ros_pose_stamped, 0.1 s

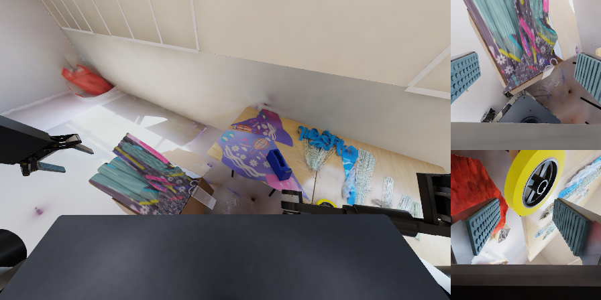R 267 -526 56, 14 -80 -58, 58 -41 70, 54. L 357 502 428, 31 -3 -95, 63 -74 22, 84. Base. Camera 109 -2 786, 64 0 -77, 0 -100 0
right_pose: {position: {x: 0.2673, y: -0.5262, z: 0.0559}, orientation: {x: 0.836, y: 0.305, z: -0.081, w: 0.449}}
right_gripper: {position: 0.0543}
left_pose: {position: {x: 0.3575, y: 0.5019, z: 0.4283}, orientation: {x: 0.922, y: 0.354, z: 0.140, w: 0.068}}
left_gripper: {position: 0.0844}
base: {forward: 0.0000, left: 0.0000, turn_left: 0.000}

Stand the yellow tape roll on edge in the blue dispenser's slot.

right_pose: {position: {x: 0.2562, y: -0.5241, z: 0.0408}, orientation: {x: 0.812, y: 0.287, z: -0.021, w: 0.508}}
right_gripper: {position: 0.0562}
left_pose: {position: {x: 0.3576, y: 0.5019, z: 0.4284}, orientation: {x: 0.922, y: 0.355, z: 0.140, w: 0.068}}
base: {forward: 0.0000, left: 0.0000, turn_left: 0.001}
